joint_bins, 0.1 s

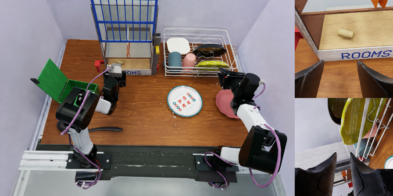R joints -14 74 37 19 -15 86, 404 -326 199, 96 1 -29, -29 0 -96, 24. L joints -21 103 34 63 -21 3, 443 207 95, 99 1 -10, 0 -100 -7, 60. Camera -168 68 934, 49 -3 -87, 1 -100 5

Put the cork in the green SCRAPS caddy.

128 128 128 128 128 128 71 129 134 134 128 129 128 180
